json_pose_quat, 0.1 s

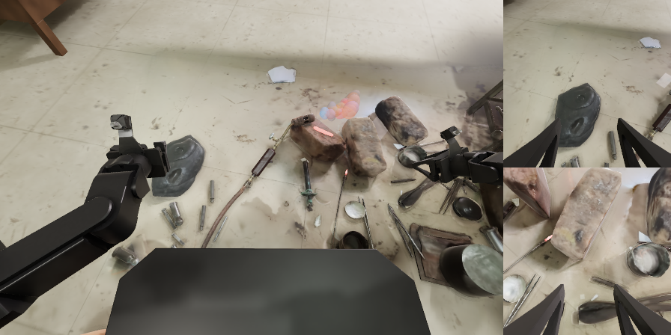R 564 -485 179, 55 28 -79, 45 -89 0, 50. L 520 269 329, 86 7 -50, 9 -100 1, 58. Base. Camera 219 27 765, 49 1 -87, 1 -100 -1
{"right": {"position": [0.564, -0.485, 0.179], "rotation": [0.077, -0.919, -0.221, -0.317], "gripper": 0.050}, "left": {"position": [0.520, 0.269, 0.329], "rotation": [0.019, -0.865, -0.039, -0.500], "gripper": 0.058}, "base": [0.000, 0.000, 0.000]}

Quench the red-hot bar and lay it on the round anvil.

{"right": {"rotation": [0.077, -0.919, -0.221, -0.316]}, "left": {"rotation": [0.020, -0.865, -0.039, -0.500], "gripper": 0.059}, "base": [0.000, 0.000, 0.020]}
